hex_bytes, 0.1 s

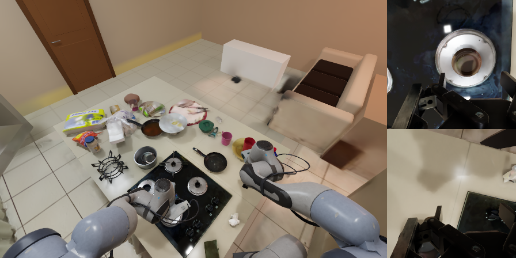R 313 932 453, 0 100 0, -45 0 -89, 88. L -131 1045 322, 0 100 1, -76 0 -65, 85. Camera 1139, 0 73 68, 100 0 0

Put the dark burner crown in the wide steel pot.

8008008008008008000157FF80183C80080080008B
